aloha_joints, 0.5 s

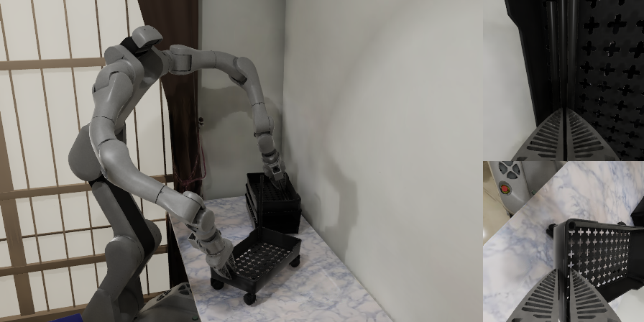R joints -27 -52 -40 -69 -75 61 11, 436 -233 102, 13 49 -86, 22 83 51, 18. L joints -34 52 133 -97 -69 63 16, 426 479 140, 14 46 -88, -84 -42 -36, 2. Camera 972 -1612 1061, -32 88 -34, 94 34 0
[-0.596, 0.914, 2.317, -1.691, -1.199, 1.094, 0.275, 0.02, -0.464, -0.906, -0.706, -1.200, -1.313, 1.072, 0.190, 0.15]

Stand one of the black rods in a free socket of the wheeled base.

[-0.613, 0.933, 2.317, -1.742, -1.234, 1.112, 0.307, 0.03, -0.464, -0.906, -0.706, -1.200, -1.313, 1.072, 0.190, 0.12]
